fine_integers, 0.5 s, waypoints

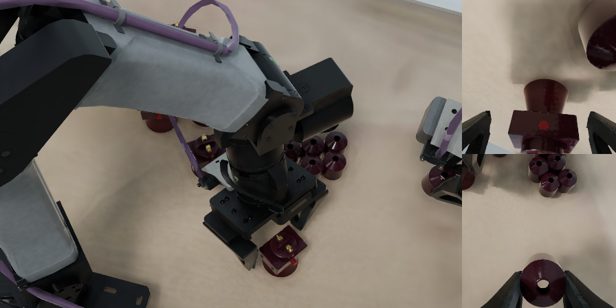R 207 -154 127, 18 47 -86, 98 -18 11, 28. L 124 14 43, -26 -24 -94, 81 -58 -8, 73. Camera -117 2 711, 45 12 -89, 25 -97 0
20650,-15430,12750,-21355,-18330,-6728,2816,12401,1379,4329,26609,13950,-5273,7337

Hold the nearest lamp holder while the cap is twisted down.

16219,-8940,12696,-18385,-20618,-6332,0,12730,17,4826,24011,12293,-8914,7365
